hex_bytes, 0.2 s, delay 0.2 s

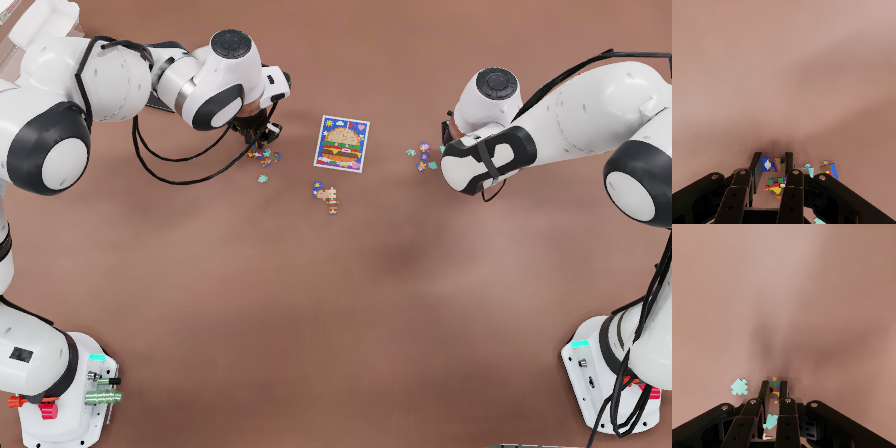R 250 1288 615, -3 100 7, 32 7 -95, 14. L -178 1289 668, 0 100 0, 92 0 -38, 22. Camera 1302, 0 94 34, 100 0 0

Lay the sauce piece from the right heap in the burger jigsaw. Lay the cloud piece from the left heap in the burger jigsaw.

800800800800800800D87800800800800800800BDD
